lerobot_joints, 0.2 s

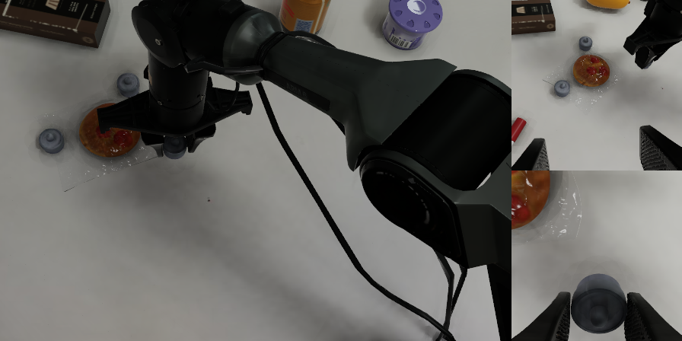R joints 44 129 -99 2 63 33, 304 20 72, -6 4 -100, 21 -98 -5, 29. L joints -22 22 -28 -5 48 -4, 159 237 260, 69 -34 -63, -32 -93 15, 50. Camera 3 -6 708, 39 -10 -92, -1 -99 10
{"right_j1.pos": 44.2, "right_j2.pos": 129.4, "right_j3.pos": -99.2, "right_j4.pos": 1.9, "right_j5.pos": 63.5, "right_j6.pos": 33.5, "right_grip.pos": 29, "left_j1.pos": -21.6, "left_j2.pos": 22.0, "left_j3.pos": -27.9, "left_j4.pos": -5.3, "left_j5.pos": 48.2, "left_j6.pos": -3.7, "left_grip.pos": 50}

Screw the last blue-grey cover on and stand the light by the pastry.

{"right_j1.pos": 49.5, "right_j2.pos": 135.0, "right_j3.pos": -106.6, "right_j4.pos": -2.7, "right_j5.pos": 64.3, "right_j6.pos": 18.4, "right_grip.pos": 17, "left_j1.pos": -3.3, "left_j2.pos": 4.6, "left_j3.pos": -27.4, "left_j4.pos": -1.0, "left_j5.pos": 61.9, "left_j6.pos": 0.1, "left_grip.pos": 50}
